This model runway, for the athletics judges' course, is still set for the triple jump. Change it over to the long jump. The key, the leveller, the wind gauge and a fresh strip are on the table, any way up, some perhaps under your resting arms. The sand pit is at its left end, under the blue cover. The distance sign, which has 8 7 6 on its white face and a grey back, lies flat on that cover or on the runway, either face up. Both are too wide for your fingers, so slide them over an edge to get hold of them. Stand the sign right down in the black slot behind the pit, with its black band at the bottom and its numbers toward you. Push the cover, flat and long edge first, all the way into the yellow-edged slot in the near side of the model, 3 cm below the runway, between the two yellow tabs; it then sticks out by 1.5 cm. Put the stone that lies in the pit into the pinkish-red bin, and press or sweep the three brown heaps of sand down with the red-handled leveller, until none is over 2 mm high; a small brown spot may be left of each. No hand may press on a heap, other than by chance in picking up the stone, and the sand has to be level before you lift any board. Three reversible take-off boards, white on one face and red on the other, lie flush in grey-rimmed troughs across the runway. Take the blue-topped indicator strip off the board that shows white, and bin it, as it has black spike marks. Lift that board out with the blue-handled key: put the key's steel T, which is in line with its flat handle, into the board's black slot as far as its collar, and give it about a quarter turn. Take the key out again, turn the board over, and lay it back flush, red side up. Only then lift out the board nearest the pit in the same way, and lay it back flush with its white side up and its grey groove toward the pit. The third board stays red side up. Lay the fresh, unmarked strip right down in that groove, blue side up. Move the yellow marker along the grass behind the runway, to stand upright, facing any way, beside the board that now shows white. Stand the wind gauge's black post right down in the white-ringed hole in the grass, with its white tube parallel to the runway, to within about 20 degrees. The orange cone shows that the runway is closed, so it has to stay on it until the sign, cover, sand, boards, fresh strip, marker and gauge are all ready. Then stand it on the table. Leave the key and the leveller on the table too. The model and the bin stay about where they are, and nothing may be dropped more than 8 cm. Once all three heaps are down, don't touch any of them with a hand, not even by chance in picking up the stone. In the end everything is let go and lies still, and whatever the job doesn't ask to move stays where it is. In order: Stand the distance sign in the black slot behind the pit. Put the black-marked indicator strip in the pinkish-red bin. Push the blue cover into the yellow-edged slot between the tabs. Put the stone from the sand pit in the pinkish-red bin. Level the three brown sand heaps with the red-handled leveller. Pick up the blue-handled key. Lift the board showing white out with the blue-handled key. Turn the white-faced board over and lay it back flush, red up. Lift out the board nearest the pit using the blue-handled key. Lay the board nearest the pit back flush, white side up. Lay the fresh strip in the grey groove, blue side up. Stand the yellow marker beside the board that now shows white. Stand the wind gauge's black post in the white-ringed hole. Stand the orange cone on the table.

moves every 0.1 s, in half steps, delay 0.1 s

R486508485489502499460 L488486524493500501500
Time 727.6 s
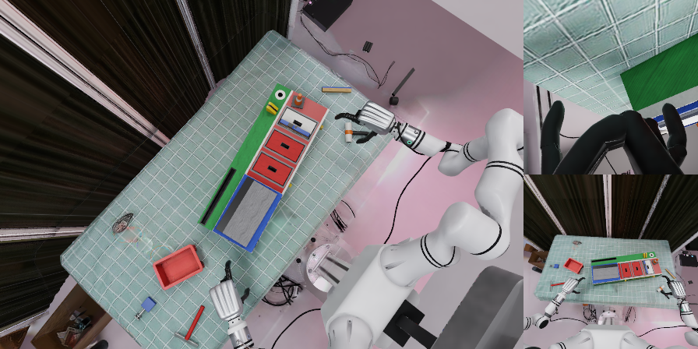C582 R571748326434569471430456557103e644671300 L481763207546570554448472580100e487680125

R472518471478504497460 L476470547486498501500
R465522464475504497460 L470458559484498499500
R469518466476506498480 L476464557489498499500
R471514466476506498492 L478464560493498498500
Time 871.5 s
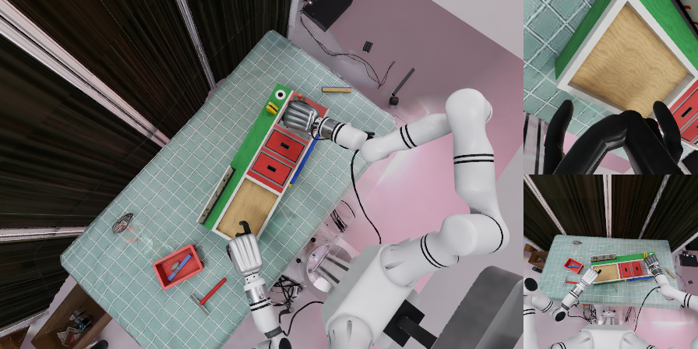C582 R530748335503599511402501522035e613661310 L487742239512593536481467592083e477667171

R500496503502468499490
R501496502503466500490
R501496502503466500490
R501500502502468499490
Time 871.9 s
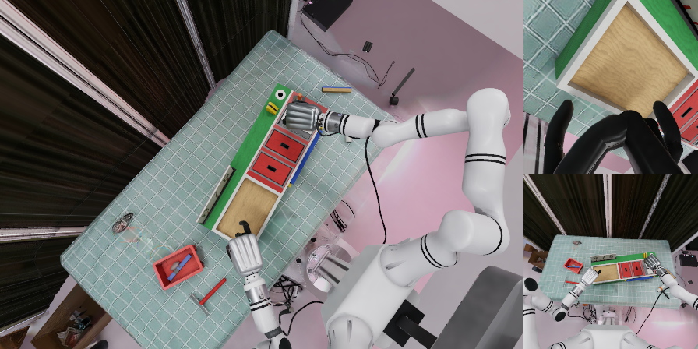C582 R530748335500599512400500499035e625666308 L487742239512593536481467592083e477667171

R500500500500468500490
R500500500500468500490
R502500499498468501490
R499498496497468500490
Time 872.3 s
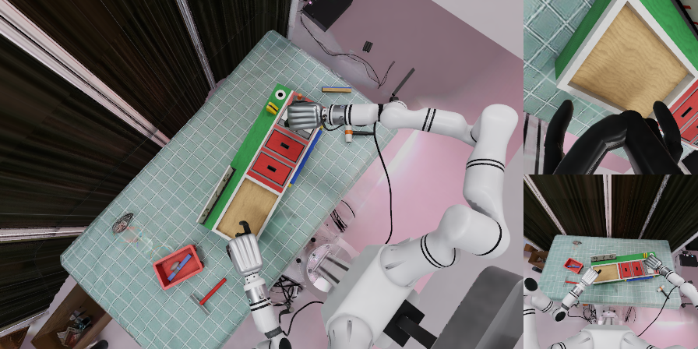C582 R530748336499599513402501478035e633680304 L487742239512593536481467592083e477667171

R499498496496470501490
R498496497498470501490e466526501
R496496498498470501490
R496496498498468501490
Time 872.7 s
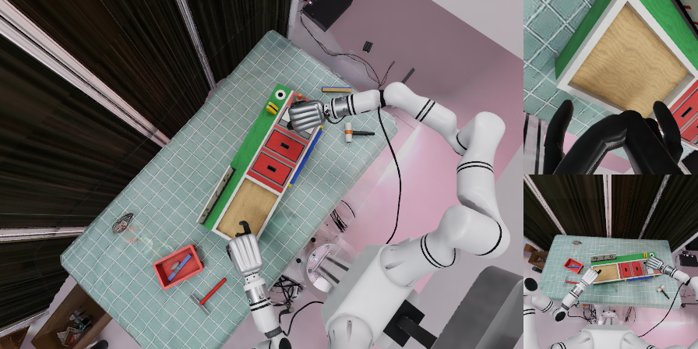C582 R531748336496599512410501457035e628688303 L487742239512593536481467592083e477667171

R496496498498468501490
R496494498498468501490
R496494498498468501490
R496494498498468501490
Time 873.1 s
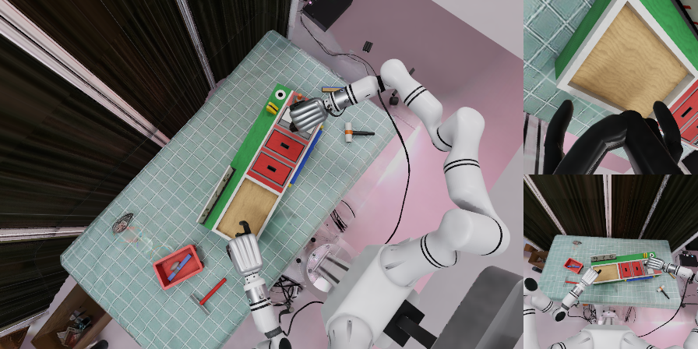C582 R531749335493599510422501437035e615687306 L487742239512593536481467592084e477667171

R495494494504476499490
R495494494504486499490
R496496495e465488497
R498496497e480494498
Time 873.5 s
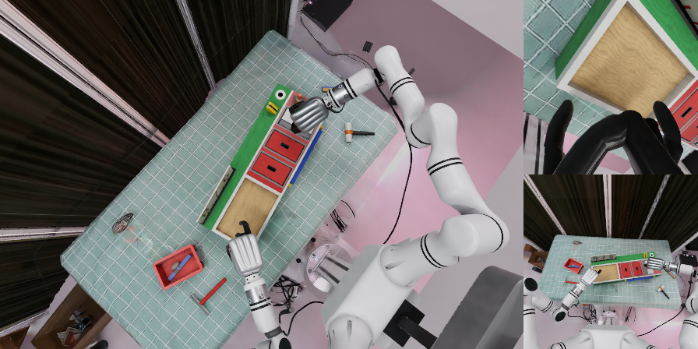C582 R531748335492599511431503428035e598682306 L487742239512593536481467592084e477667171

R496496498
R496496501
R496496501
hold
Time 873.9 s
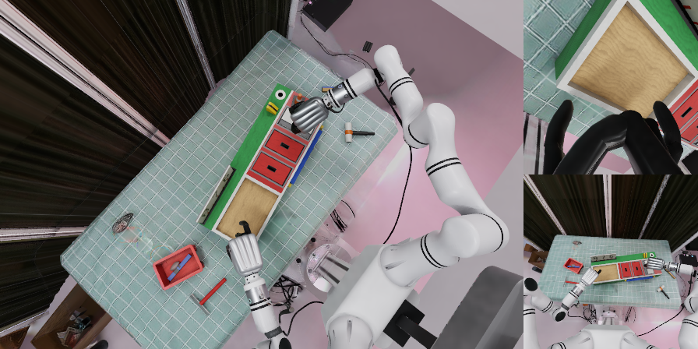C582 R531748335492599511431503428035e597682306 L487742239512593536481467592084e477667171

hold
hold
hold
hold
R500498500
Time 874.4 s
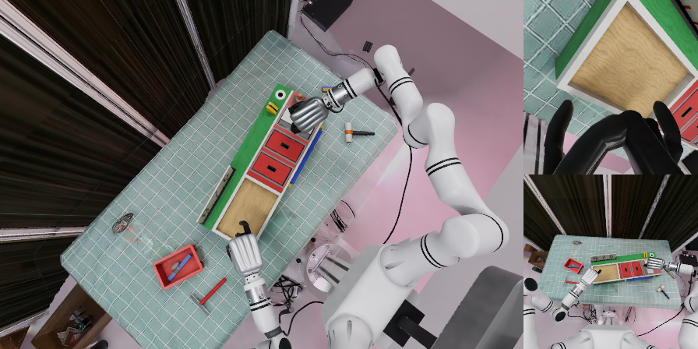C582 R530748335492599511431503428035e597681306 L487742239512593536481467592084e477667171

R500496500
R500494500
R501492502
R501490502
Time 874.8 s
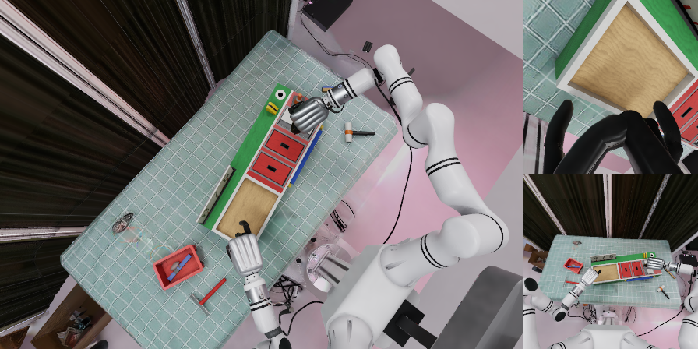C582 R530747334492599511432502427035e597681306 L487742239512593536481467592084e477667171

R500488503
R500484503e545502508
R500482503e553504509
R504482505e541500507
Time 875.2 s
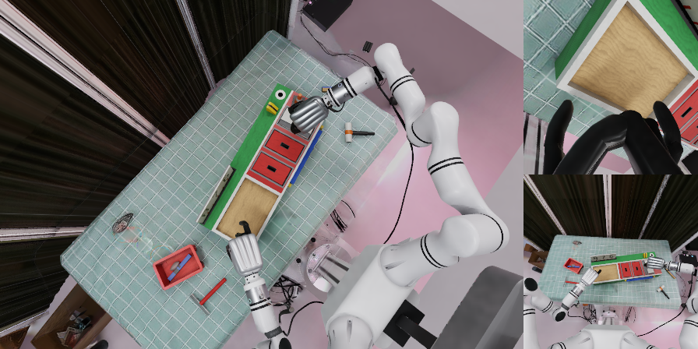C582 R530745334492599510432502427035e600681307 L487742239512593536481467592084e477667171

R502480506e529496505
R502478506
R501464504e529488505
R501452504
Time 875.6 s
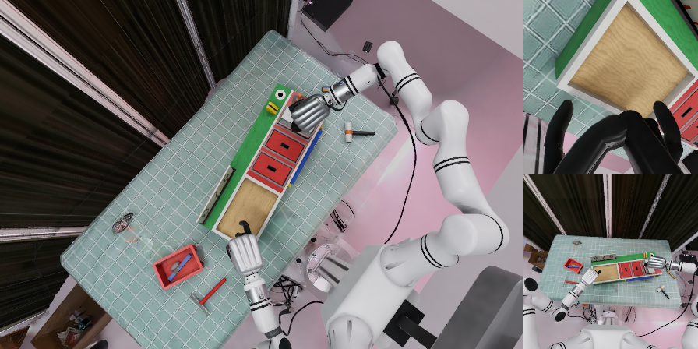C582 R530740333492599510432502427035e605680308 L487742239512593536481467592084e477667171

R491454495
R485466481
R473482462
R466490453
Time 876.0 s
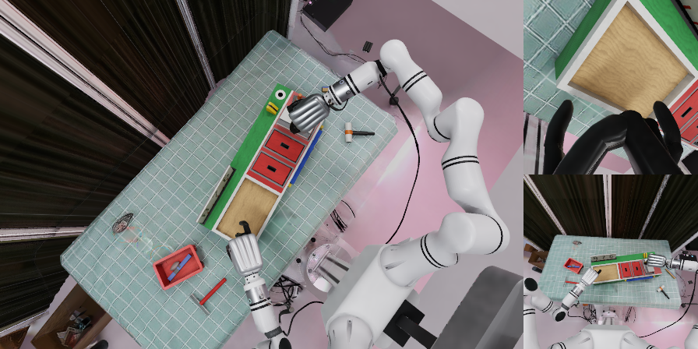C582 R527733329492599510432502427035e612678308 L487742239512593536481467592084e477667171

R475496468
R478502472
R476504466
R477502464
